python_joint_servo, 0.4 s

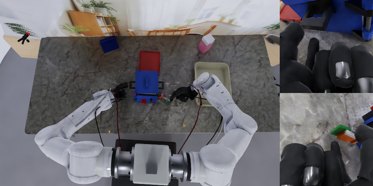R joints -44 -49 21 -62 27 27 55, 391 -145 57, -36 92 -14, -7 12 99, 39, tips -17 -117 215, -5 -161 204, -25 -123 111, 3 -113 108, 6 -116 93. L joints 68 -40 -35 -99 -108 17 42, 464 144 84, 88 -47 1, 0 -2 -100, 20, tips 18 139 196, 28 165 186, -4 137 98, 19 125 96, 23 129 78. Camera -14 32 1277, 34 2 -94, 4 -100 0
right.servo_j([-0.765, -0.860, 0.369, -1.074, 0.472, 0.475, 0.952])
right.gripper.move(0.039)
right.move_thumb(-0.017, -0.117, 0.215)
right.move_index(-0.005, -0.161, 0.204)
right.move_middle(-0.025, -0.123, 0.111)
right.move_ring(0.003, -0.113, 0.108)
right.move_little(0.006, -0.116, 0.093)
left.servo_j([1.179, -0.690, -0.612, -1.729, -1.887, 0.293, 0.738])
left.gripper.move(0.020)
left.move_thumb(0.018, 0.139, 0.196)
left.move_index(0.028, 0.165, 0.186)
left.move_middle(-0.004, 0.137, 0.098)
left.move_ring(0.019, 0.125, 0.096)
left.move_little(0.023, 0.129, 0.078)

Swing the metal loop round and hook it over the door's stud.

right.servo_j([-0.791, -0.880, 0.366, -1.057, 0.475, 0.442, 0.945])
right.gripper.move(0.038)
left.servo_j([1.170, -0.748, -0.600, -1.722, -1.875, 0.271, 0.776])
left.gripper.move(0.019)
